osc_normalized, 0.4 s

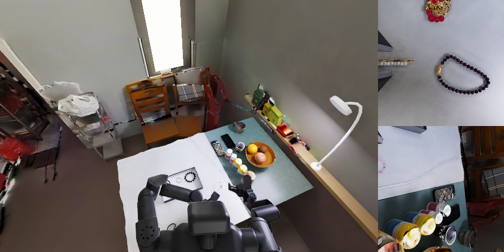R 366 -246 209, 81 15 -57, 17 -99 -3, 107. L 200 -31 38, 0 0 -100, -64 -77 0, 26. Camera -74 52 1316, 64 1 -77, -2 -100 -2

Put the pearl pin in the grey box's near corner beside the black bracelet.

[0.000, 0.000, 0.000, 0.000, 0.000, 0.000, -1.00, 0.003, -0.004, -0.109, 0.000, 0.000, 0.000, 0.58]
